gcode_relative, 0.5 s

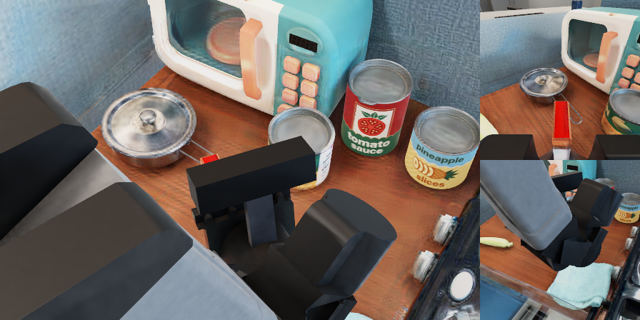R 314 46 28, 59 75 -29, 79 -62 1, 15. Camera 0 -162 584, 54 33 -78, 52 -85 0

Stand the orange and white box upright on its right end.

G91 G1 X0.4 Y-0.2 Z0.1 A0.1 B0.1 C0.0 S0.0
